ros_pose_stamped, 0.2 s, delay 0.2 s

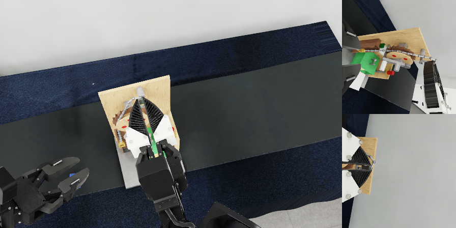R 517 6 324, 96 4 -27, 7 -99 12, 10. L 436 176 237, 50 -76 -42, -83 -55 0, 26. Camera 151 24 1007, 43 -10 -90, -22 -97 0
right_pose: {position: {x: 0.5168, y: 0.0057, z: 0.3242}, orientation: {x: 0.795, y: 0.066, z: 0.603, w: 0.026}}
right_gripper: {position: 0.0097}
left_pose: {position: {x: 0.4358, y: 0.1759, z: 0.2375}, orientation: {x: 0.744, y: -0.398, z: 0.472, w: 0.255}}
left_gripper: {position: 0.0263}

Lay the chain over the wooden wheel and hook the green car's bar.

right_pose: {position: {x: 0.5179, y: -0.0404, z: 0.2950}, orientation: {x: 0.796, y: 0.023, z: 0.604, w: -0.010}}
right_gripper: {position: 0.0000}
left_gripper: {position: 0.0267}
